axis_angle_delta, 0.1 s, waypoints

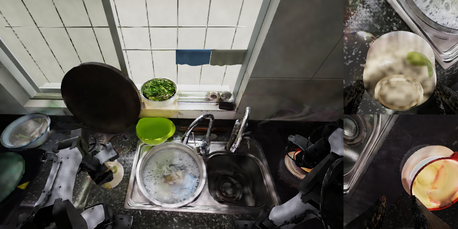R 244 -510 143, 10 -2 -100, 56 -83 7, 36. L 177 341 128, 12 -17 -98, -69 -72 4, 94. Camera -110 24 832, 67 4 -74, 4 -100 -2

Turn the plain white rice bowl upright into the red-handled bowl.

right position: -3.1 6.7 2.2; rotation: 0.81 -0.25 0.53 8.6; gripper: 3.6
left position: -1.2 -5.5 4.2; rotation: -0.89 -0.46 -0.07 13.3; gripper: 5.4
